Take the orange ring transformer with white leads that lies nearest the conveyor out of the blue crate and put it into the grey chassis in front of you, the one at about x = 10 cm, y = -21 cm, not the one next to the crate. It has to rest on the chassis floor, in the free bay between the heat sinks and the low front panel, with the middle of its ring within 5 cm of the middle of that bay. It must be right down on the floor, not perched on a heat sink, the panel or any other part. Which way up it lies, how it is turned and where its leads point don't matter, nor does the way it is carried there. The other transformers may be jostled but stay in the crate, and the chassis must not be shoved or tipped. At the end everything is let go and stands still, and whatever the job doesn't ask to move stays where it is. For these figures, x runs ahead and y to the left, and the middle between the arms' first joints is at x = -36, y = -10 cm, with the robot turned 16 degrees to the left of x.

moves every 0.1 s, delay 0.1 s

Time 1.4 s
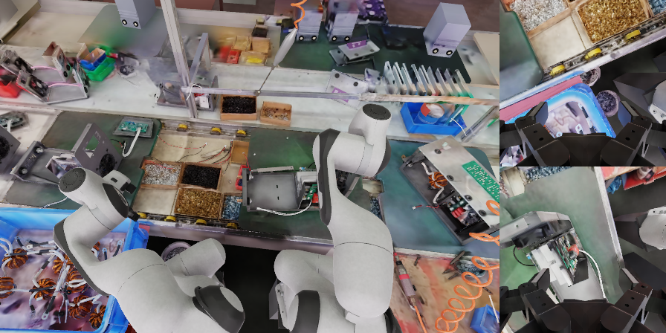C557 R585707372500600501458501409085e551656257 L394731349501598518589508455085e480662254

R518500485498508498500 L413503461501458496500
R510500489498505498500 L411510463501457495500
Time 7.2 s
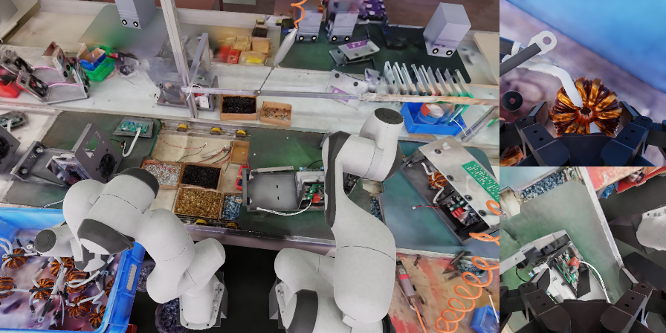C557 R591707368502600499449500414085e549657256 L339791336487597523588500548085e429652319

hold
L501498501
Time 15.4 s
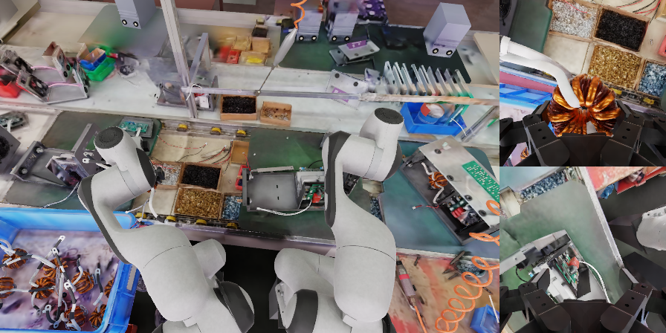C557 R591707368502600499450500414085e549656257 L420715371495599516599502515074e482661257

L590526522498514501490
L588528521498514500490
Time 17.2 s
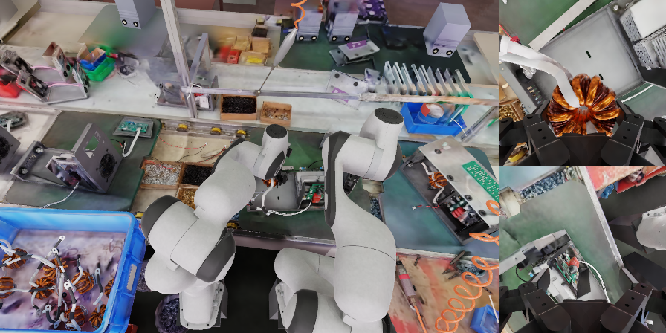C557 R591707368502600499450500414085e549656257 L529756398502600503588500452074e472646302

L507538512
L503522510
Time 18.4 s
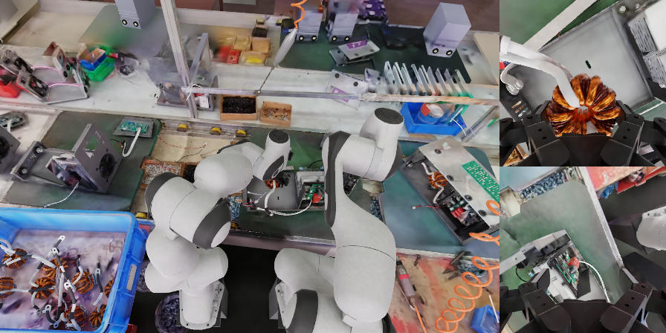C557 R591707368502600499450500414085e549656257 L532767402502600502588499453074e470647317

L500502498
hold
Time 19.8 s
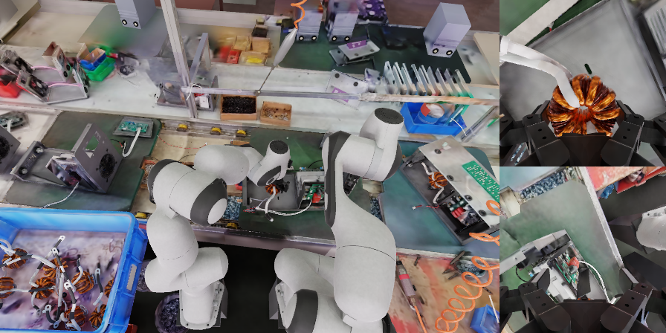C557 R591707368502600499450500414085e549656257 L533783402501600503589500454074e467651332

L504514502
L504512502
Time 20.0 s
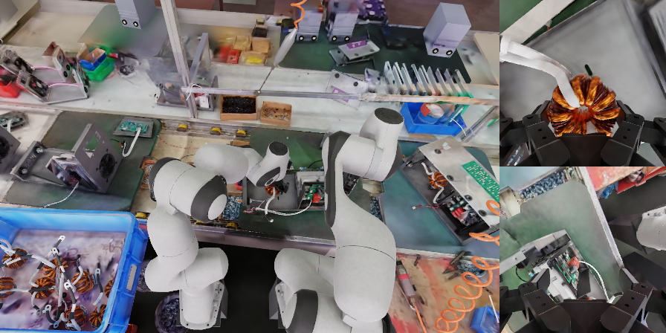C557 R591707368502600499450500414085e549656257 L533785402502600503589500454074e466652333

L503512502
L503512502
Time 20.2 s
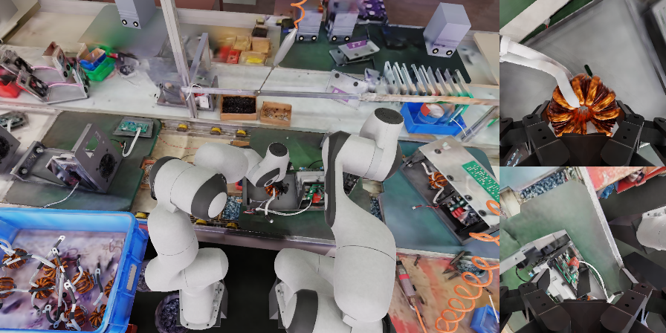C557 R591707368502600499450500414085e549656257 L533786402502600503589500454074e466653335

L503512502
L503510502
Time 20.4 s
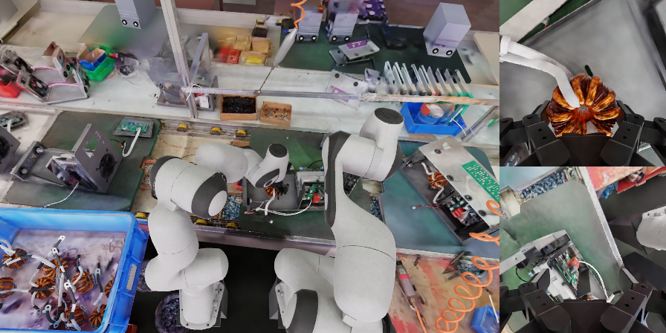C557 R591707368502600499450500414085e549656257 L533788402502600503589500454074e466653336

L503507502
L503506501
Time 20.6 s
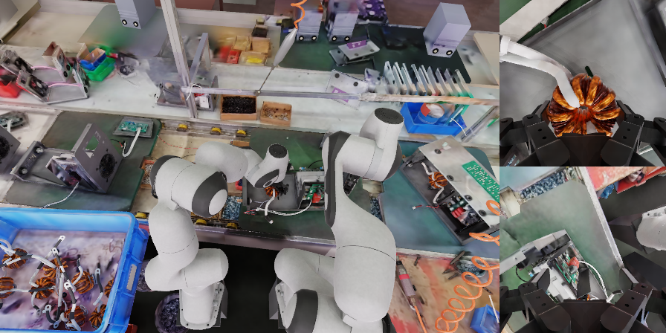C557 R591707368502600499450500414085e549656257 L533788402502600503589500454074e466653336

L503506500
L503506500
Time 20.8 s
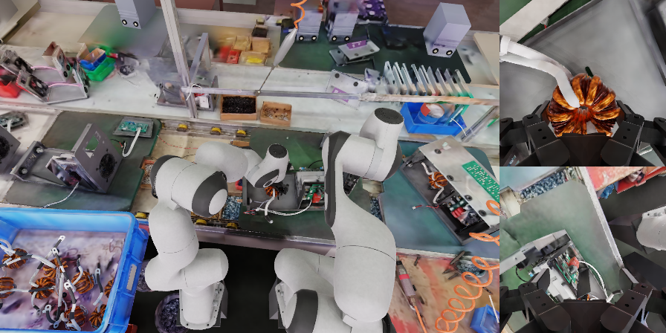C557 R591707368502600499450500414085e549656257 L533788402502600503589500454074e466653336

L503505500
L503505500
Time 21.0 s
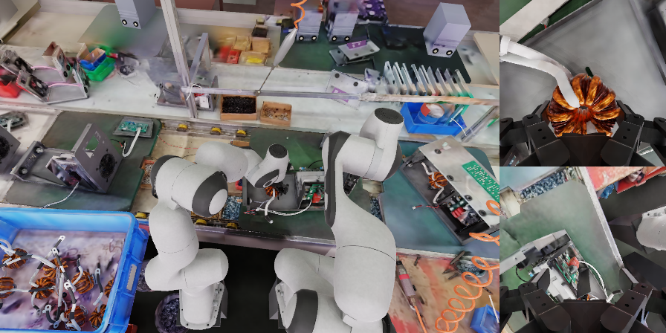C557 R591707368502600499450500414085e549656257 L534788402502600503589500454074e466653337

L503504499
L502503499
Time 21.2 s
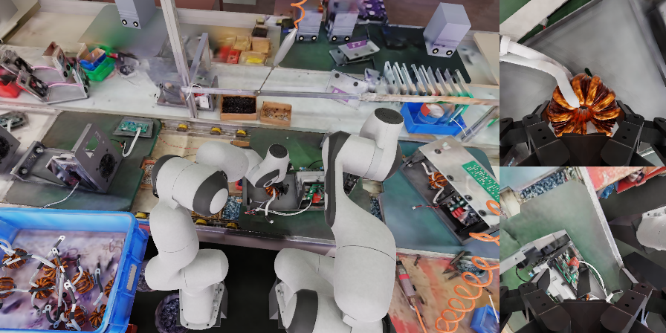C557 R591707368502600499450500414085e549656257 L534789402502600503589500454074e467654337

hold
hold
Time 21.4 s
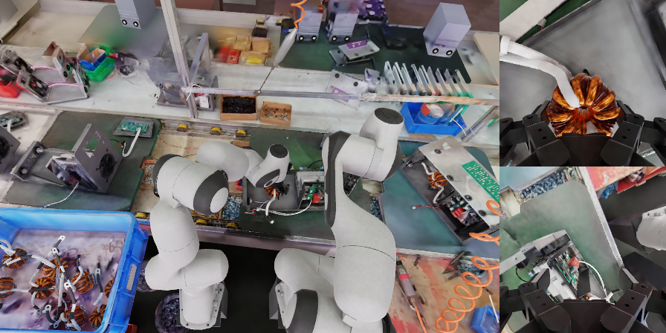C557 R591707368502600499450500414085e549656257 L535789403502600503589500454074e467654338

hold
hold
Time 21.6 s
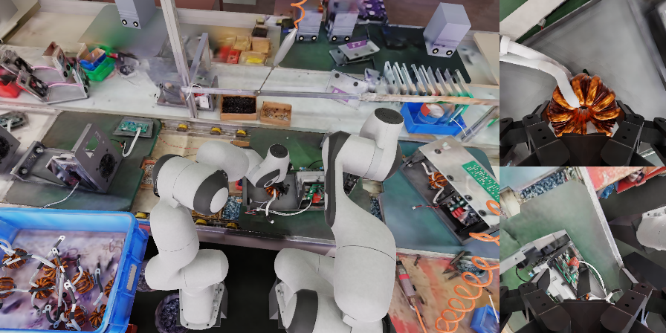C557 R591707368502600499450500414085e549656257 L535789403502600503589500454074e467654338

hold
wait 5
L499500499500500500514
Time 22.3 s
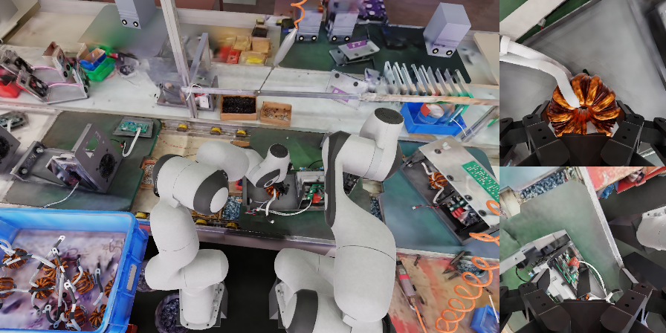C557 R591707368502600499450500414085e549656257 L535789403502600502589500454074e467654338

L499500499500500500511
L499499499500500500511
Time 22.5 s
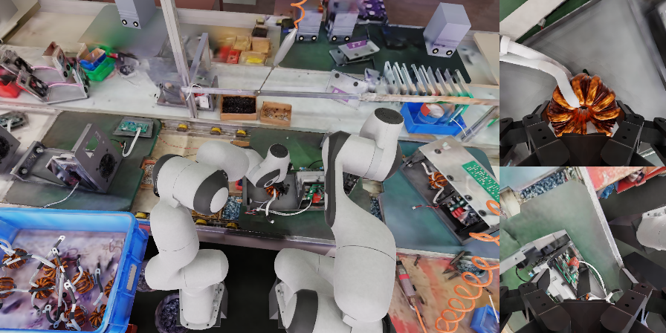C557 R591707368502600499450500414085e549656257 L535789403502600502589500454075e467654338

L499498499500500500507
L499478499
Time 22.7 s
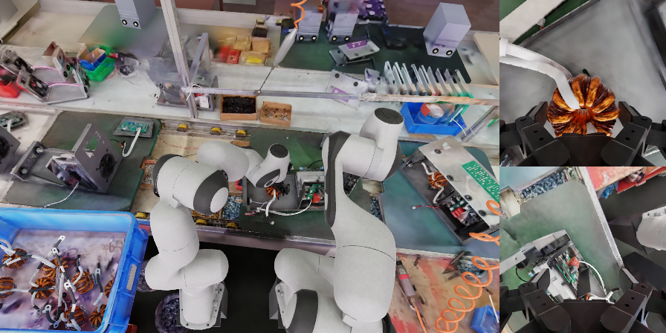C557 R591707368502600499450500414085e549656257 L535789402502600502589500454085e467654338

L499459499
L495436499
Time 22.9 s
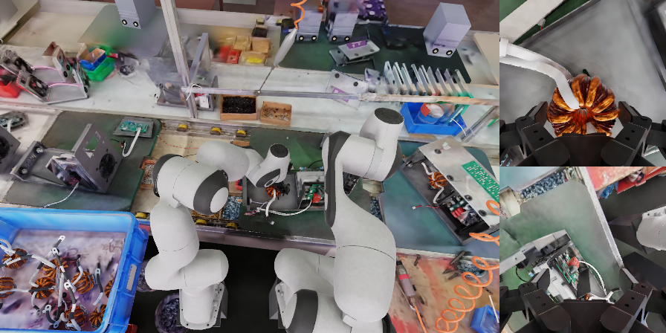C557 R591707368502600499450500414085e549656257 L535788402502600502589499454085e467654337

L488419499
L477412498503501502500
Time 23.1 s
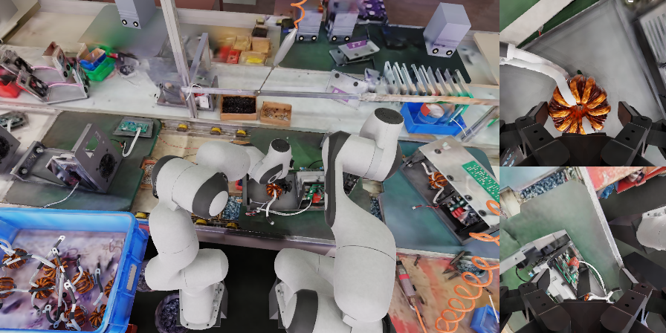C557 R591707368502600499450500414085e549656257 L537782403503600499589497454085e467652334

L477433496504501503500
L472437493504500503500
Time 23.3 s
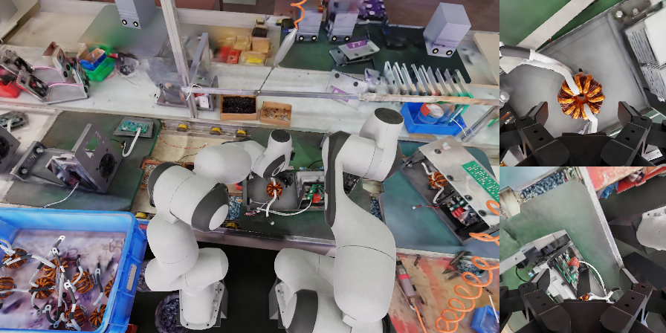C557 R591707368502600499450500414085e549656257 L535770404503600499589497454085e468649324

L478461492503500501500
L483478492
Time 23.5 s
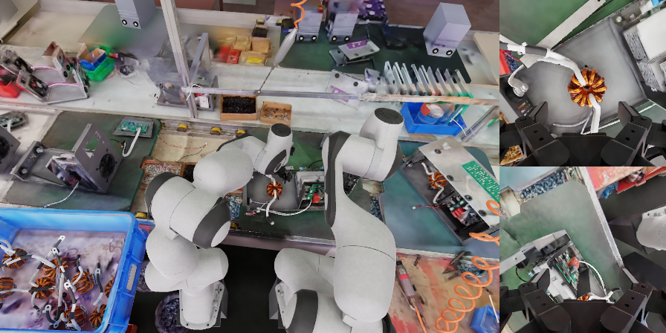C557 R591707368502600499450500414085e549656257 L533761404501600501589499453085e470647316

L487490495
L489498494
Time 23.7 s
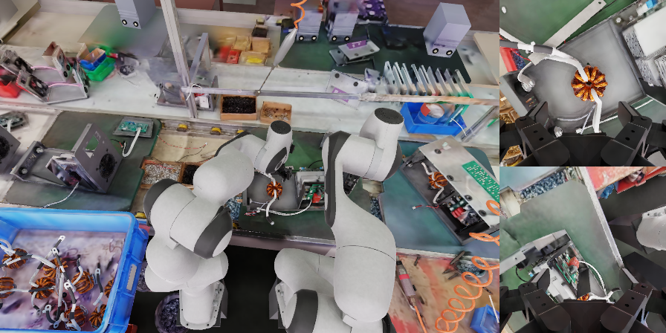C557 R591707368502600499450500414085e549656257 L532757404501600502588500453085e470646312

L490501494
L490500494
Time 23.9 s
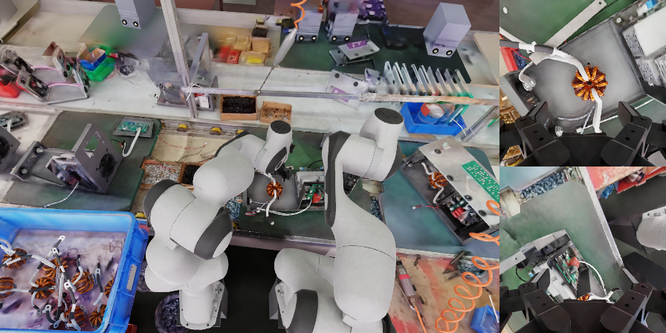C557 R591707368502600499450500414085e549656257 L532757403501600502588500453085e470646311

L491499496
L493497497
